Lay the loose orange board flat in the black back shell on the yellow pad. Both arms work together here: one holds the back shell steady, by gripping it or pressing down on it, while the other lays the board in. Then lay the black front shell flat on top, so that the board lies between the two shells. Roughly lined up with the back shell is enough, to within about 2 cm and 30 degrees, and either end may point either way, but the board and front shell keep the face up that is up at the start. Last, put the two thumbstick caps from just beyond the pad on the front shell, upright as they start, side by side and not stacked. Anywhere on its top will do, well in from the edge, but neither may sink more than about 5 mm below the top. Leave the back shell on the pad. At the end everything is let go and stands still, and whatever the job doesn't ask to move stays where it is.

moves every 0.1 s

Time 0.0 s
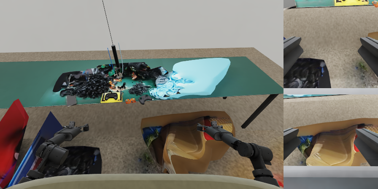C544 R604695373499565576600502500079e608642236 L400695374500565576600500500079e395642238 E500545

R499501497498499499500 L508501499500503500500
R498499496497497499500 L519503497499505500500
R496499491495494498500 L536504496499510499500
R495500487493493497500 L550505495500514499500
R494501481490490495500 L559505493500517500500
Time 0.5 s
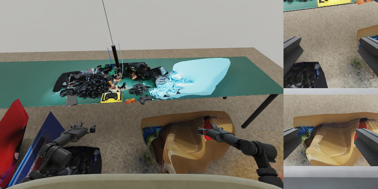C544 R603698366495573568600498509079e612641238 L417695373512564576599501483079e392642239 E500545

R493502476487488494500 L565505493499519500500
R492502473485487494500 L567506492499519499500
R491502471484485493500 L566504494500519499500
R492501471484484493500 L566505493500519499500
R492501471484485493500 L566505493499520499500
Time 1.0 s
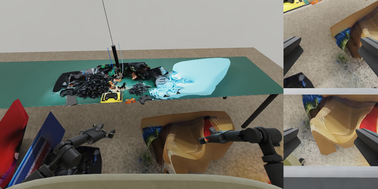C544 R599700350491590542593493536079e621638247 L452698369539564566586500449079e388640249 E500545

R491502471484485493500 L566505493499520500500
R491501472485485493500 L565503494500519500500
R492500474486487494500 L566503494500519499500
R493501476487487494500 L567503493500519499500
R493500481489489495500 L563502494500518500500
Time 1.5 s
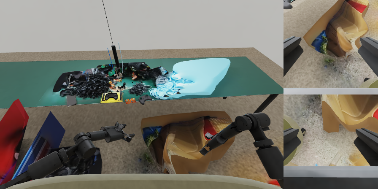C544 R596702334496599513580495560079e623633260 L486701366560564548562501421079e390634270 E500545

R494500483491491496500 L561503492499518500500
R494499487493492497500 L550501495499514499500
R494499490494494498500 L540502495499511500500
R496499494496496498500 L528500496499508500500e525494511
R497499497497497499500 L518501497499505499500e521501500
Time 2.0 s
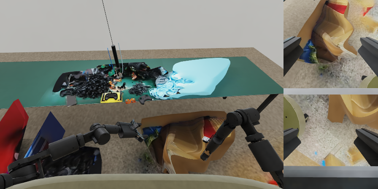C544 R594702328501600500572499569079e621632265 L507701365569564534543502410079e401626286 E500545

R497498500 L511501495
R498497502 L505501496
R498498502 L503501497
R498498502 L503500497
R498498502 L502500497
L503500497
L502501498
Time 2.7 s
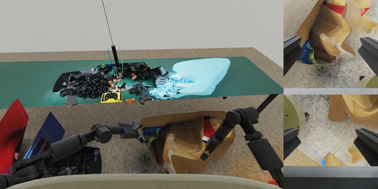C544 R594702328501600499572500570079e621631266 L509702364570564533542501409079e403626286 E500545

L501500499
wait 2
B505499505
B509498510
B514497513
B518496517
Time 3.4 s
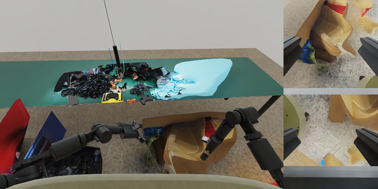C544 R593702329501600499571500570079e620631267 L508702365570564533542500409079e403626286 E500545

B519496518
B519495518
B519495519
B519495519
B519496519
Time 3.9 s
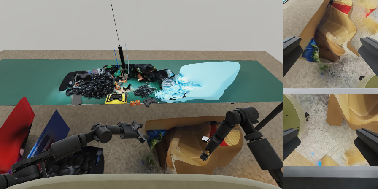C544 R590699329501600499572500570079e617628268 L506699366570564532542500409079e400623288 E500545

B519496518
B519496518
B519495518
B519495519
B519495519
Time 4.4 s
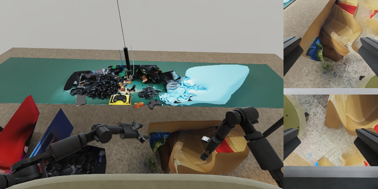C544 R593701331501600499570500571079e621630270 L507701366569564534543500410079e403625286 E500545

B519495519
B519496519
B519496518
B519496518
B519495519
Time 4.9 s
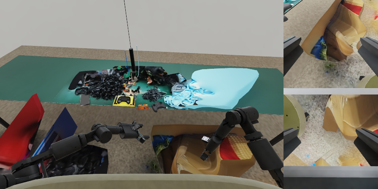C544 R592699332501600499571500571079e620628271 L506698368569564534543500410079e402623287 E500545

B519495519
B519495519
B519495519
B519496518
B519496518
